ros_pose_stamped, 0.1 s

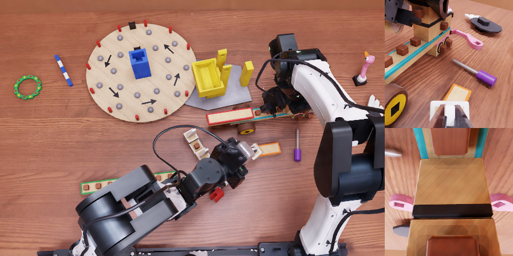R 395 -302 93, 7 -52 -85, 99 16 -2, 31. L 255 -141 89, 50 -82 -26, -84 -54 9, 5. Camera 48 24 895, 32 -2 -95, -3 -100 1
right_pose: {position: {x: 0.3948, y: -0.3023, z: 0.0934}, orientation: {x: 0.622, y: 0.734, z: -0.184, w: 0.202}}
right_gripper: {position: 0.0309}
left_pose: {position: {x: 0.2553, y: -0.1413, z: 0.0887}, orientation: {x: 0.709, y: -0.356, z: 0.516, w: 0.321}}
left_gripper: {position: 0.0053}

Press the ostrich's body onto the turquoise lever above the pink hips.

right_pose: {position: {x: 0.3807, y: -0.2939, z: 0.0670}, orientation: {x: 0.622, y: 0.745, z: -0.186, w: 0.155}}
right_gripper: {position: 0.0000}
left_pose: {position: {x: 0.2553, y: -0.1413, z: 0.0888}, orientation: {x: 0.709, y: -0.356, z: 0.516, w: 0.322}}
left_gripper: {position: 0.0000}
